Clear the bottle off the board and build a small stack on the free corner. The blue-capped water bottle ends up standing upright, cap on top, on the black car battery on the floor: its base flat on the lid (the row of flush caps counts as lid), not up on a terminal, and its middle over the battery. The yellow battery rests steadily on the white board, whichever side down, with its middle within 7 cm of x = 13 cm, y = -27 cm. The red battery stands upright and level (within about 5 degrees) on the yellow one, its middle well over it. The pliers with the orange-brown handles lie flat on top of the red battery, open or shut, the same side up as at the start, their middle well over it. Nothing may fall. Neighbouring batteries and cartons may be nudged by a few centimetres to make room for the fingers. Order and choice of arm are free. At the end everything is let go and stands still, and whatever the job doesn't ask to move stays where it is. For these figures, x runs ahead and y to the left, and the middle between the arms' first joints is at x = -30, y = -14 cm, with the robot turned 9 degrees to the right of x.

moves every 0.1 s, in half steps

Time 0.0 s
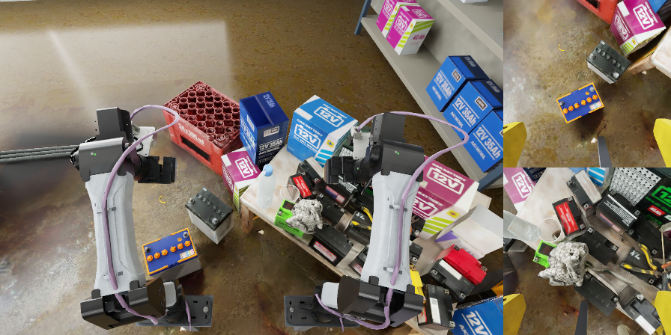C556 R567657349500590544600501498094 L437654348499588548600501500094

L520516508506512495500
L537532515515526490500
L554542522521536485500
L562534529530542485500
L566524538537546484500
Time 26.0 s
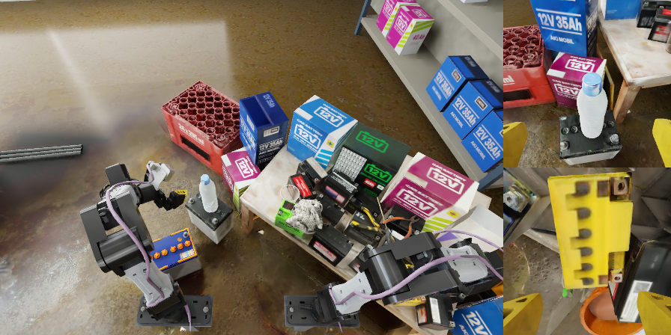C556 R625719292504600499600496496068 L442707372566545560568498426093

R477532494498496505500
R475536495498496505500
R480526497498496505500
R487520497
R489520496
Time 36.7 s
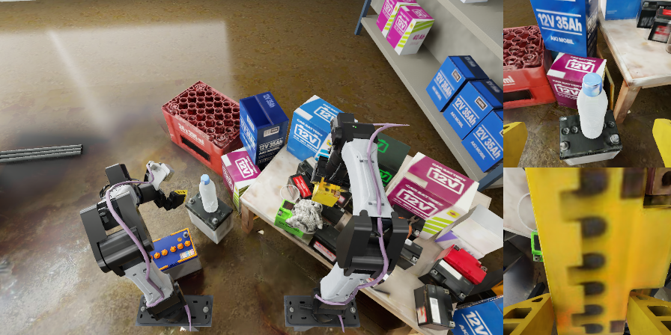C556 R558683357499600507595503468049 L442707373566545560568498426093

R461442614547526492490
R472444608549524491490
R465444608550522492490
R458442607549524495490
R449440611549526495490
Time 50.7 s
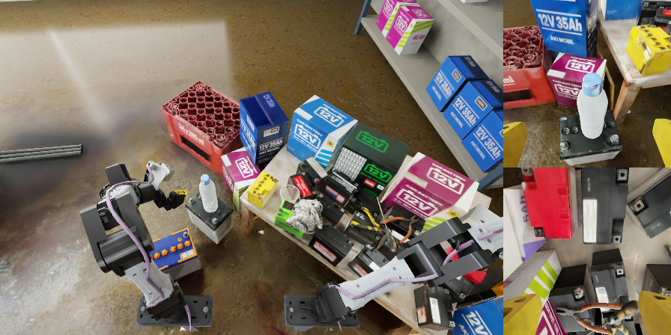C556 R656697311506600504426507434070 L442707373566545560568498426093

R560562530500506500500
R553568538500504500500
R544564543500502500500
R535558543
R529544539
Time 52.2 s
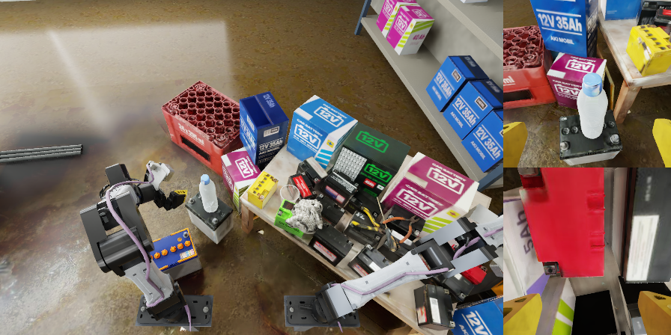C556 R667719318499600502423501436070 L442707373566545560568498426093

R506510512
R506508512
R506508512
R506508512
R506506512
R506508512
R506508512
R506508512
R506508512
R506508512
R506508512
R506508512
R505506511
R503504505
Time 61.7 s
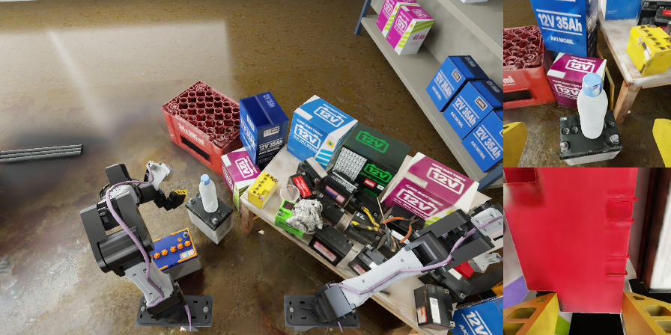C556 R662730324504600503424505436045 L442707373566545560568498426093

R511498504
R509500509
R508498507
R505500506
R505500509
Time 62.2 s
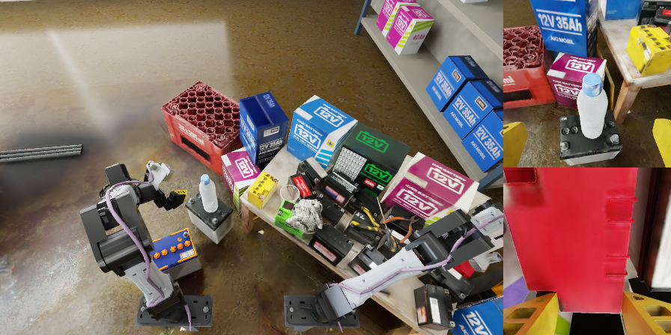C556 R662729324503600503423504436045 L442707373566545560568498426093

R506500508
R493502513504498507490
R479504515505498515490
R449506524507496523490
R421508526507494532490
R394508534510494542490
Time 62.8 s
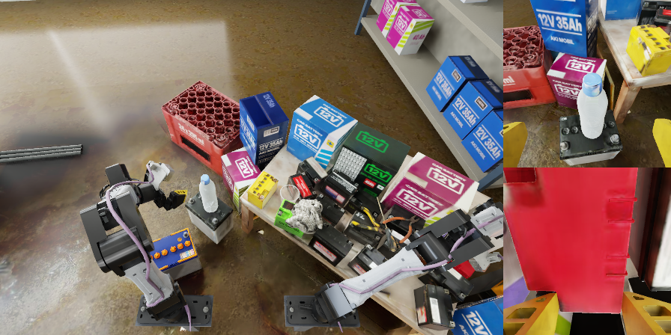C556 R662729325502600502423503436045 L442707373566545560568498426093

R391508533510494542490
R376508538510492542490
R363508543510488542490
R366508541508488543490
R379506539507488544490
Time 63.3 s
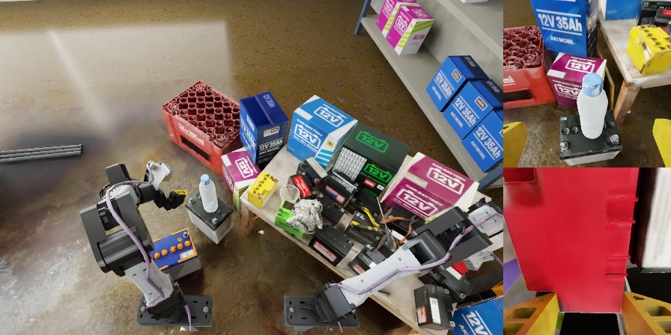C556 R657730326502600504423504436045 L442707373566545560568498426093

R395506531506490542490
R402506528507490539490
R423504521504490529490
R441504517503492523490
R453504513502492517490
R462504513500492513490
R469502509498492510490
R475502508499492507490
R481502507498492505490
R486500507499494503490
R492500506498494501490
R498498505497494499490
R500498504498494496490
R500498504498494496490
R500498504498494496490
R497498504496494497490
R497498504496494497490
R497498504497494499490
R497498504497494499490
R497498504497494499490
R497498504496494497490
R500498504498494496490
R499498503496494497490
R497498504497494499490
R497498504497494499490
R497498504497494499490
R503494501500496500514
R506490499503500501514
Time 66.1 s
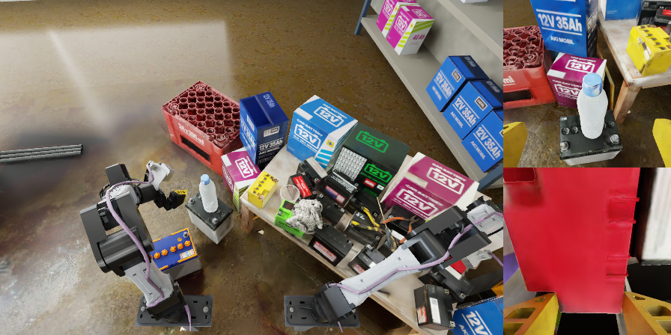C556 R656730326500600503424502435051 L442707373566545560568498426093

R508474498503500501512
R514458502506502499500
R523436497507502496500
R530414494508502494500
R538412496512504489500
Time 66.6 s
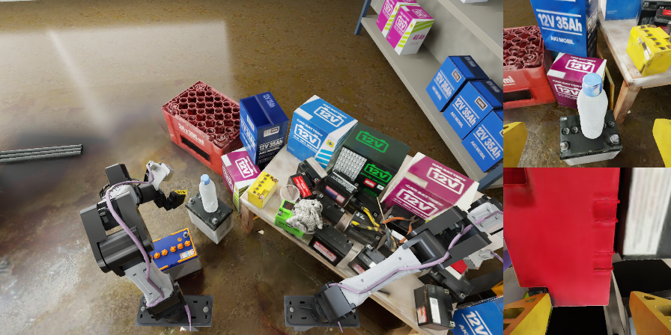C556 R656726325497600500426498433057 L442707373566545560568498426093

R549416500516504483500
R543444505516506483500
R538460512515506486500
R528470515514504488500
R519476511512504492500
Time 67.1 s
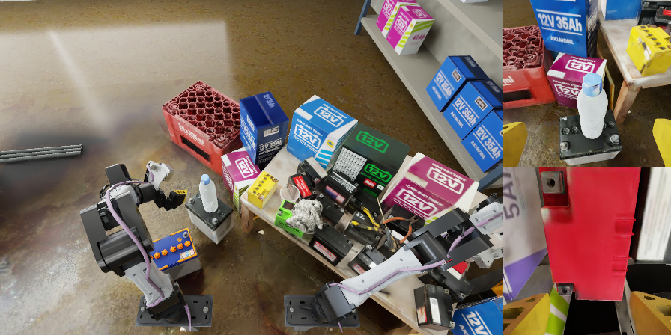C556 R661723325503600503426504433057 L442707373566545560568498426093

R514478506511506495500
R509478504510506497500
R505478502508506498500
R503478501507504501500
R503478501507504501500
R503478501507504501500
R503478501507506501500
R503478501507506501500
R503478501507504501500
R503478501507504501500
R503478501507504501500
R503478501507506501500
R503478501507506501500
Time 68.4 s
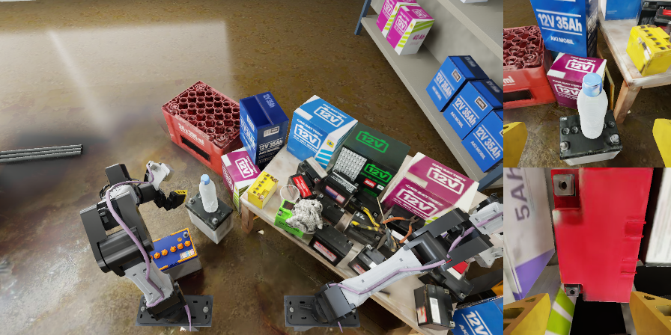C556 R662723326505600504426506433057 L442707373566545560568498426093

R501488497507506501521
R501494497507506501521
R500500496505506502511
R500496496507506501500
R502496495507506501500
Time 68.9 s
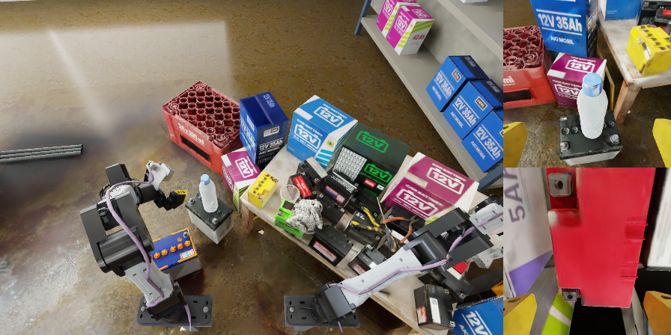C556 R662725326504600504426506433078 L442707373566545560568498426093

R500500496506508504500
R502500495505508502500
R502502495507508501500
R502502495506508504500
R502496495506508504500
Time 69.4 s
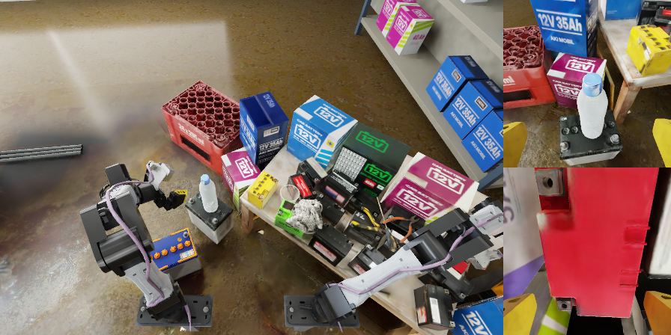C556 R661727325504600504426505433078 L442707373566545560568498426093

R504488495507508501500
R505484497507508501500
R504484495507508501500
R503484496507508501500
R503484496507508501500
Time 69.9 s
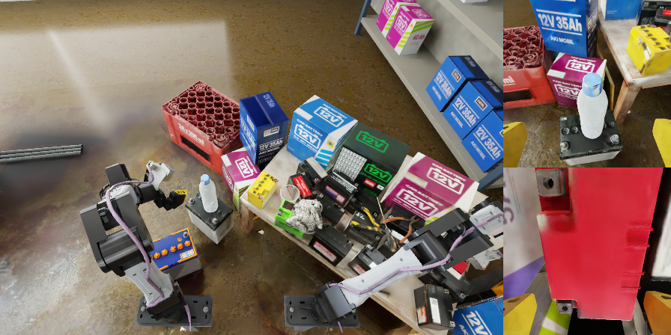C556 R661728326504600504426506433078 L442707373566545560568498426093

R502484495507508501500
R502484495506508504500
R502484495506508504500
R502482495506508504500
R502482495505508502500
R502482495505508502500
R500490491506508504500
R499496489505510502500
R498502487505510502500
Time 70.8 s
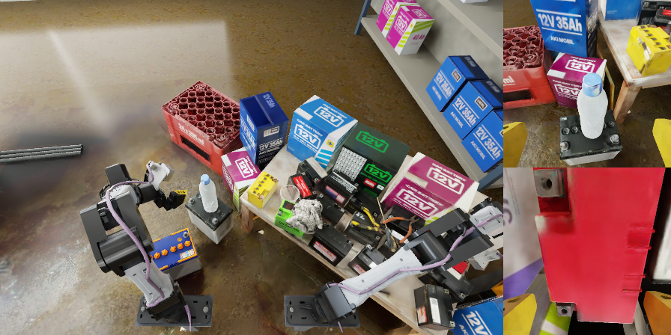C556 R661729325504600504425506434078 L442707373566545560568498426093

R499498489505510502500
R504494491507510501500
R508492494508510498500
R506498495507510501500
R504498494507508501500
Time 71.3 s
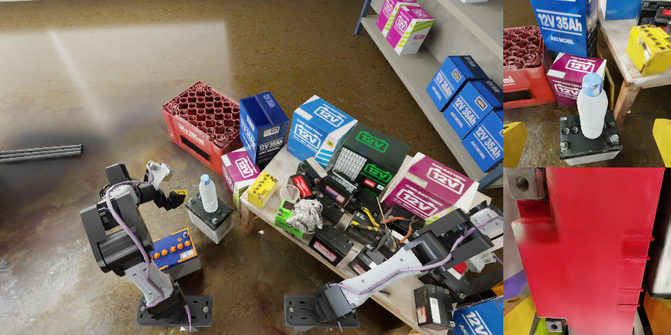C556 R661732325504600504425505434078 L442707373566545560568498426093

R506492495507508501500
R504492495505508502500
R504490494505508502500
R504488494505508502500
R504488494505508502500
R504490494505508502500
R504490494505508502500
R504490494505508502500
R504488494505508502500
R504490494505508502500
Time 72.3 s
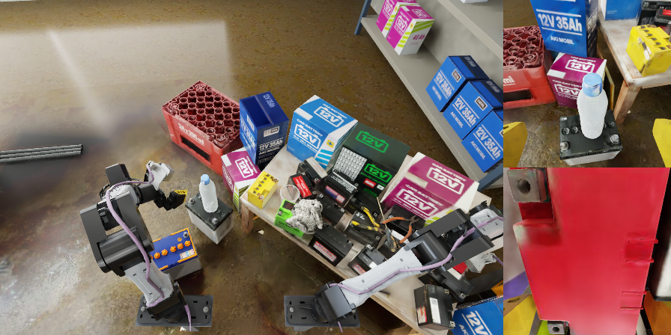C556 R661732325504600504424506435078 L442707373566545560568498426093

R502490495505506502500
R502490495505506502500
R502490495505506502500
R503492496505506502460
R503496496505506502460
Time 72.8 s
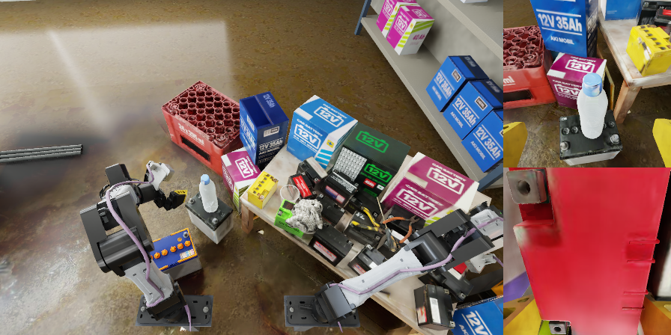C556 R661732325504600505424507436067 L442707373566545560568498426093

R510482497505506497460
R518470500507506492460
R518470500507506492460
R518470500507506492490
R517472498506506495490
R515472499506506495490
R515472499506506495490
R518472500507506492490
R518472500507504492490
R518472500506504495490
R515472499506506495490
R515472499506506495490
R518472500507506492490
R518472500507506492490
R518472500505504493490
R515472499506506495490
R536432504511506481490
R559394510513506469490
R553352507513506469490
R551354508513506469490
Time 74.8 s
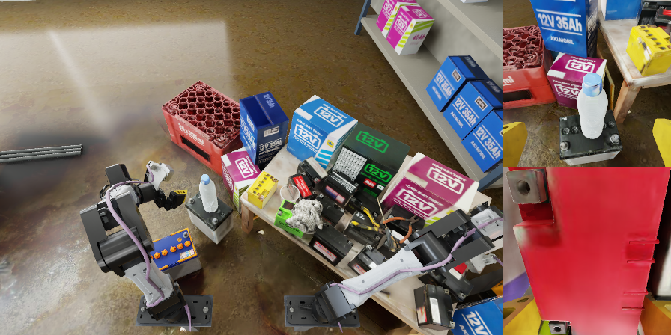C556 R661731325504600506423507436067 L442707373566545560568498426093

R553358507513506469490
R551368508511504468490
R544328507512504467490
R544328507511504468490
R544334507511504468490
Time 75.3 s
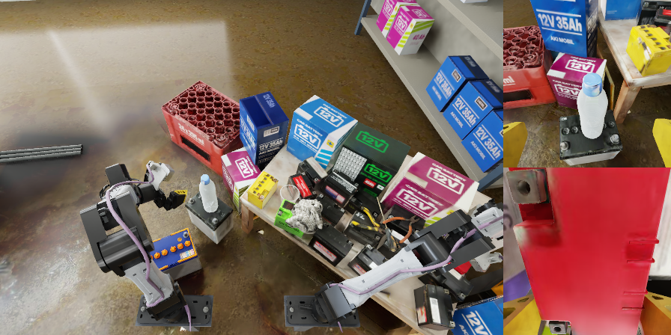C556 R662726325503600506423506437067 L442707373566545560568498426093

R543352505511504465490
R542364503511502465490
R533320499511502465490
R533320499511502465490
R536324500510502463490
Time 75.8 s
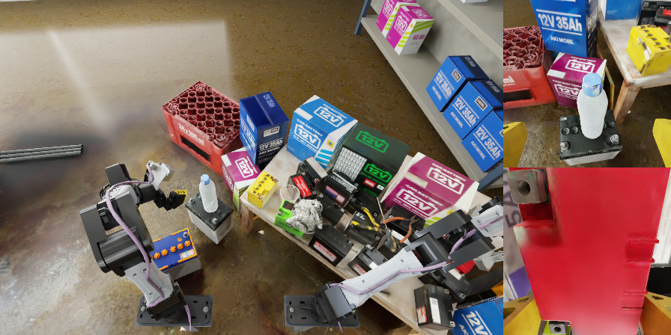C556 R662723325502600506423506437067 L442707373566545560568498426093

R536338500510504463490
R534346501510504463490
R536346500510502463490
R536346500510502463490
R536346500510504463490
R535346502510502463490
R537346502512502462490
R536346500510504463490
R536346500510504463490
R537346502510502463490
R537348502510502463490
R500500500500500500490
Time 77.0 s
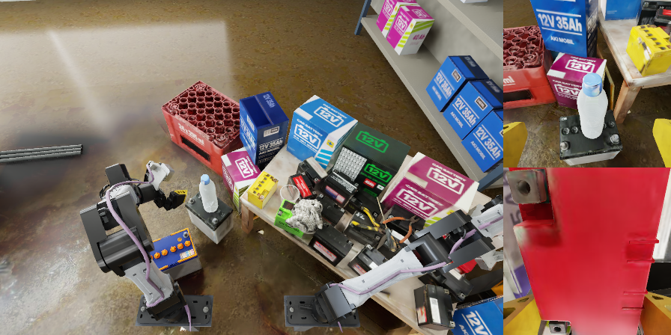C556 R662722325502600506423505437067 L442707373566545560568498426093

R500500500
R502494499
R502468499
R504434498500502491490
R504422495502504490490
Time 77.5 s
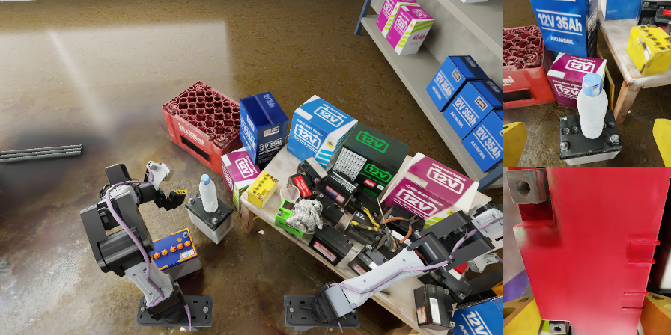C556 R661731325498600506423502436067 L442707373566545560568498426093

R506422495502504490490
R506380495502502486490
R508336494502502481490
R508338494502502481490
R508344494502502481490
R503318487501502475490
R505326488503502474490
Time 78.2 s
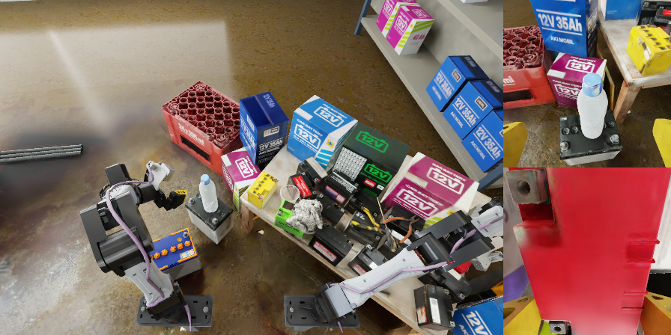C556 R661726325497600506424501436067 L442707373566545560568498426093

R504330489503502474490
R504340489503504474490
R505344488503504474490
R505344488503504474490
R505344488503504474490
R505344488503504474490
R505344488503504474490
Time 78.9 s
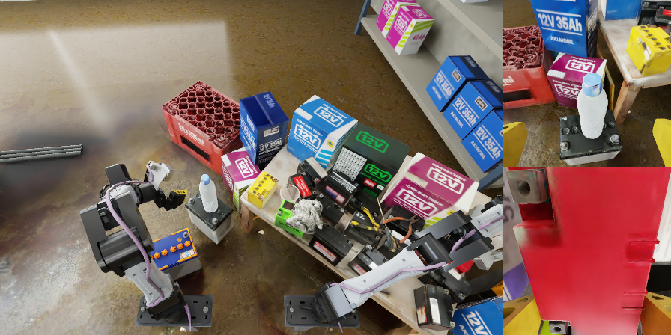C556 R661723325497600505424501436067 L442707373566545560568498426093

R504350489503502474490
R501320484503502471490
R500348487503500474490
R480344474505488475490
R461342459508474476490
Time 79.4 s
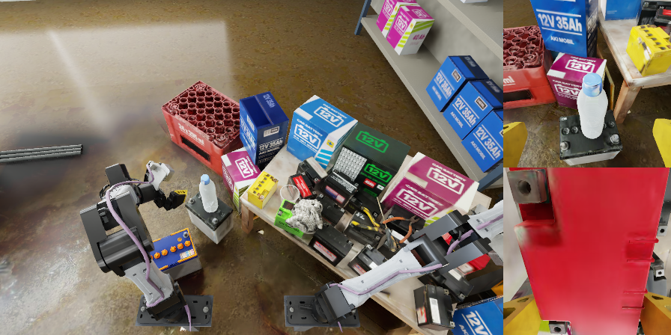C556 R659705322503600504424505435067 L442707373566545560568498426093

R442342453510460475490
R458370465511466477490
R453380470511460474490
R447408498512458476490
R441428521514454475490
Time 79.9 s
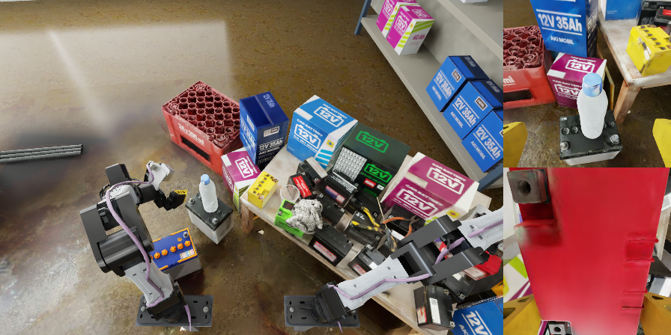C556 R646687313505600505437507423067 L442707373566545560568498426093

R447436533515458477490
R450444552517458476490
R452454569520460477490
R449462580520460477490
R469468567520470478490
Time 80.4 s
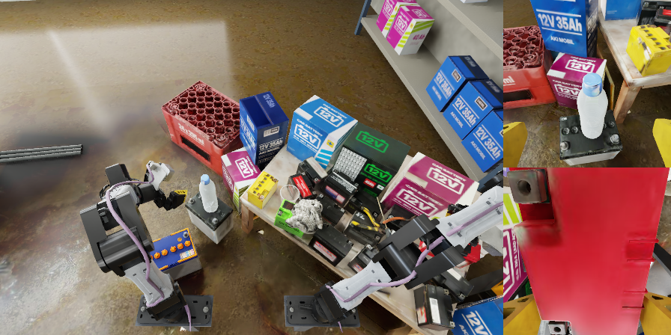C556 R631682318503600505454506411067 L442707373566545560568498426093

R469470567521472480490
R469470567520472481490
R458472571518470482490
R468472561518474482490
R461472565520474483490
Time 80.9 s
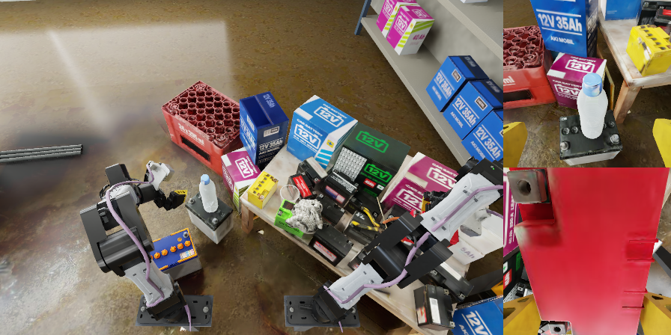C556 R620682327502600507469507405067 L442707373566545560568498426093

R457474565520474483490
R446476570520472486490
R464476561520478486490
R460476567522478486490
R458478568522478486490
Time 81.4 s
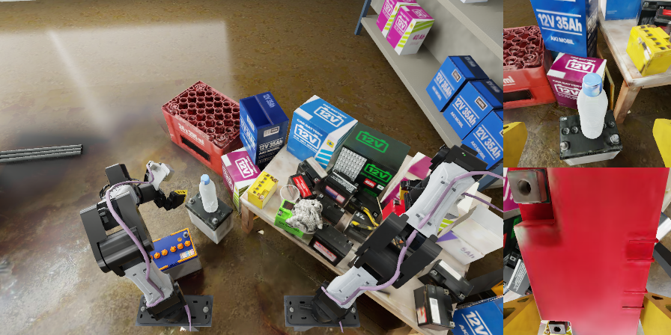C556 R608681334501600507483507402067 L442707373566545560568498426093

R447478572522474486490
R460478563523480488490
R458476566524478490490
R455478570526478489490
R446478575525476487490
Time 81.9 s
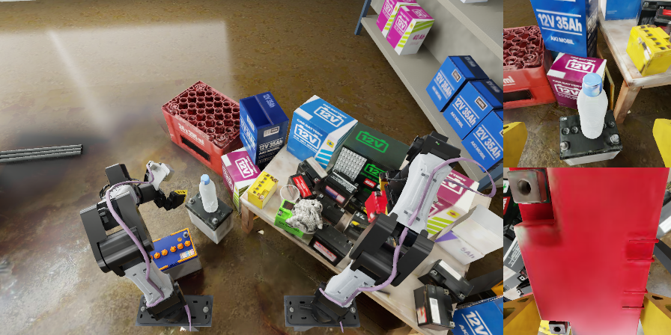C556 R597680342500600507497507400067 L442707373566545560568498426093

R459478566526480489490
R452476569527478491490
R451478572528478493490
R442478576528476493490
R457476569528480493490
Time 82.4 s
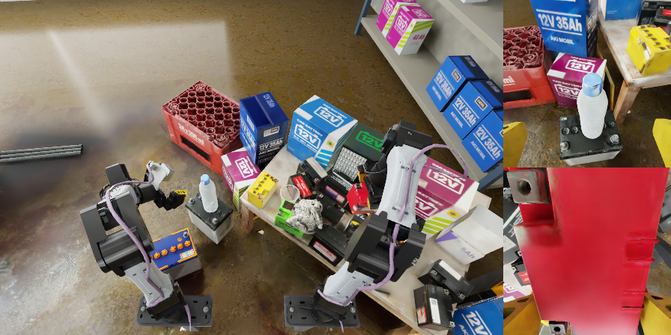C556 R584680349500600507512507401067 L442707373566545560568498426093

R450476573529478494490
R447476576527478495490
R437476584527476495490
R454476577528480497490
R447480581527478500490
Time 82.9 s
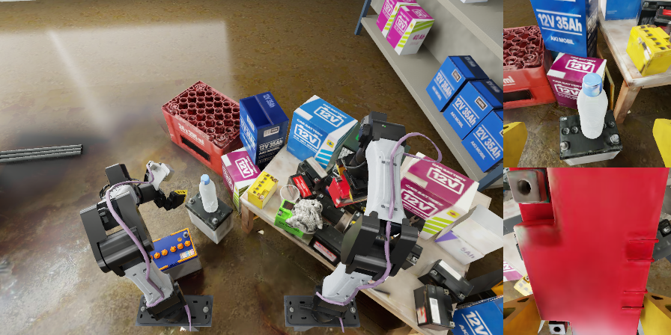C556 R572679354499600509527509404067 L442707373566545560568498426093

R442488581525478501490
R432490586522474500490
R446490579524480499490
R438486581526478503490
R434486578526478503490
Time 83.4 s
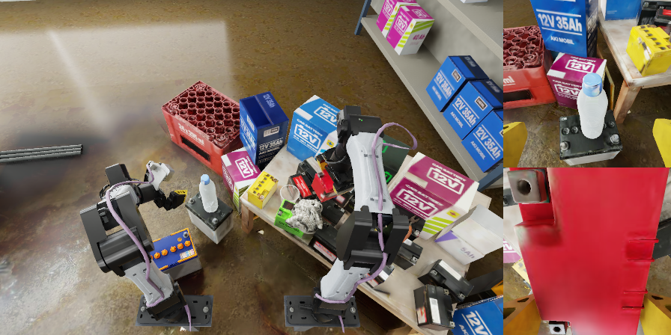C556 R560680359497600509539509408067 L442707373566545560568498426093

R423486582524474503490
R440486576524480503490
R430488574525478505490
R424488572525476505490
R413486576525474505490
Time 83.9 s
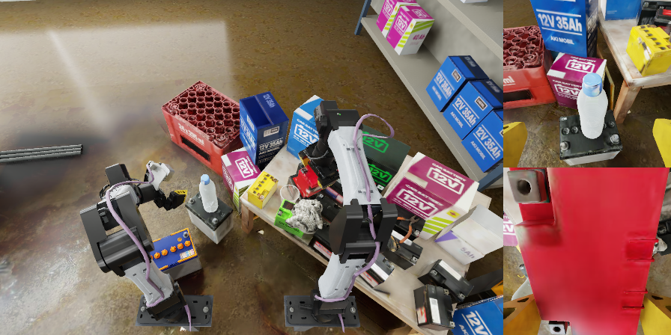C556 R548680364497600508551509414067 L442707373566545560568498426093

R431486571525478505490
R424486572526476507490
R422486571527476509490
R410484575527472509490
R427484568527478509490
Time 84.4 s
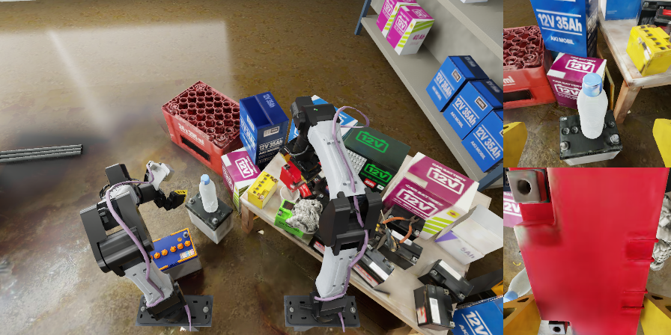C556 R535681369495599509562510422067 L442707373566545560568498426093

R417486567525474510490
R413488567525472510490
R405490569523468511490
R402508568521464510490
R401524562516462510490
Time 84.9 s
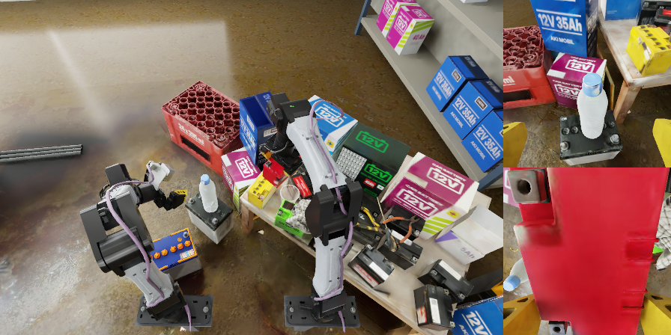C556 R522684374494599508573510432067 L442707373566545560568498426093

R422522553515468508490
R435536549512478510490
R445546546511486508490
R453534544513490509490
R463550541514492511490
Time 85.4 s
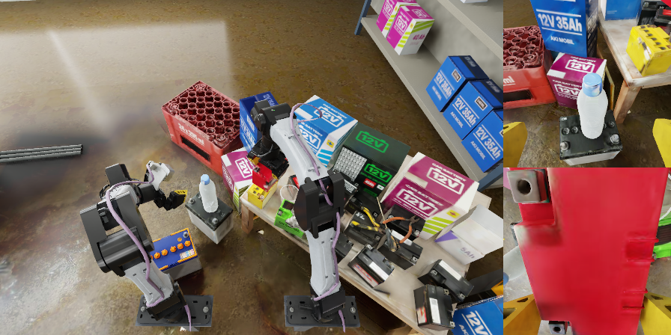C556 R514694376495600502579505439067 L442707373566545560568498426093

R467568537513494509490
R471564531512494510490
R473546531514494511490
R471532535519494511490
R472536528514494511490
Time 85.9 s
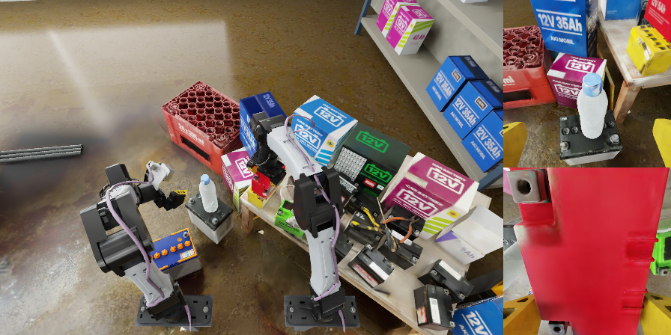C556 R514706376496600499579503439067 L442707373566545560568498426093

R476536519509494509490
R479534511505494509490
R479528508504494507490
R480528506501494506490
R479528504499496507490
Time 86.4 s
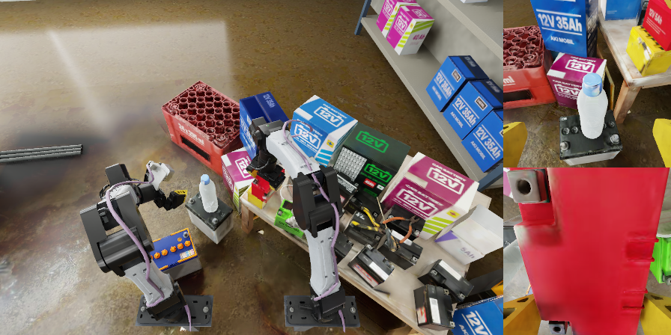C556 R514711375497600498579501439067 L442707373566545560568498426093

R481526503499496507490
R481532498497496508490
R482536496495496507490
R483540493494496505490
R483544488491496505490
R483544488491496505490
R486544489492496506490
R486544489492496506490
R486544489490496507490
R486544489490496507490
R486544489490496507490
R484544490490496507490
R484544490492496506490
R486542489492496506490
R486542489492496506490
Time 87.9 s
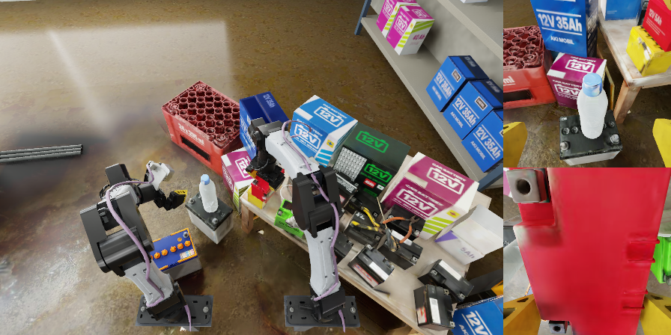C556 R514711375497600498579501439067 L442707373566545560568498426093

R487540491492496506490
R487538491492496506490
R487538491492496506490
R487538491492496506490
R489538492492498506490
R491538491491498505490
R491538491491498505490
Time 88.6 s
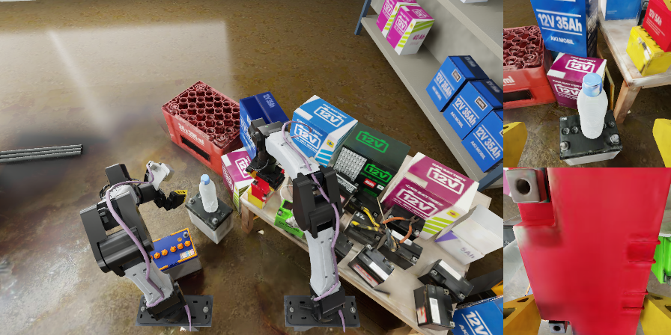C556 R514711375497600498579501439067 L442707373566545560568498426093

R491538491490498503490
R491538491490498503490
R491536491490498503490
R491536491490498503490
R491536491490498503490
R491538491490498503490
R491538491490498503490
R491536491490498503490
R497488495499500503490
R503440501508502503490
R500436504509502504490
R498432505509502504490
R493432513512500505490
R488432520515498508490
R488434529520498508490
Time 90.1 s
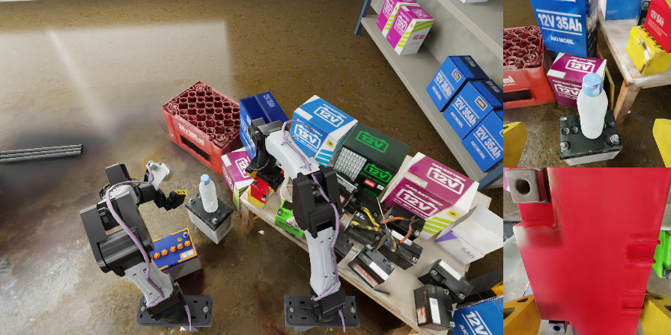C556 R513711374495600496579501439067 L442707373566545560568498426093

R485436537524498508490
R482436540525498510490
R481438546528496511490
R477438548528496511490
R479438547528496511490
R482438543527498509490
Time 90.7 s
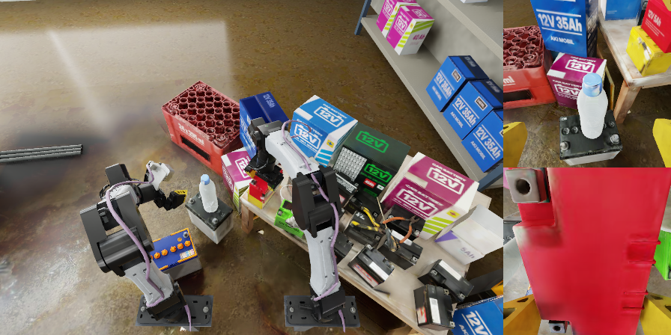C556 R513711375494600497580503440067 L442707373566545560568498426093

R484438539526498507490
R485436537526498507490
R487436536524498508490
R487436536524498508490
R487436536523498506490
R487436536523498506490
R487436536524498508490
R487436536524498508490
R487436536524498508490
R486436534523498506490
R486436534523498506490
R500500500500500500490
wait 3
R498488505503500501490
R496480511505498502490
R495480516507498501490
R491480522512498501490
R490480525514498502490
R489482530517496503490
R487486536517496503490
R486486534517496503490
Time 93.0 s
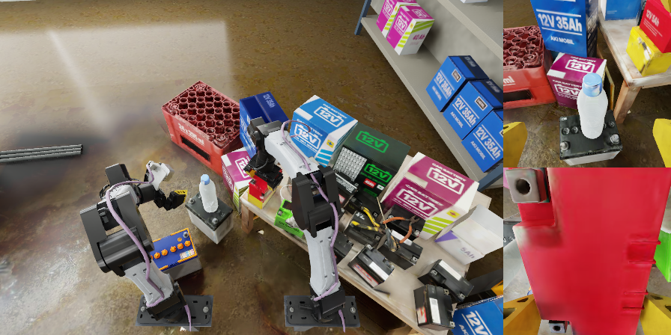C556 R512711376494600498580504440067 L442707373566545560568498426093

R488484533517496503490
R488484533517496503490
R489484530515498503490
R490482530515498503490
R490482530515498503490
R490482530515498503490
R490482530515498503490
R490482530515498503490
R490482530515498503490
R489482528515498503490
